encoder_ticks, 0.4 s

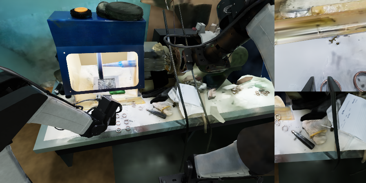R joints -12 77 99 -84 -7 -11, 277 -288 323, 48 2 -88, 1 -100 -1, 98. L joints -44 101 38 15 -28 -28, 332 43 33, 75 -7 -66, -9 -100 0, 13. Camera -84 -3 569, 72 -17 -68, -16 -98 8
1912,2924,3177,1089,1973,1926,98,1549,3196,2481,2214,1732,1731,13

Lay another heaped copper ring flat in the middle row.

1912,2924,3177,1089,1973,1926,98,1617,3019,2434,1998,1705,1792,13
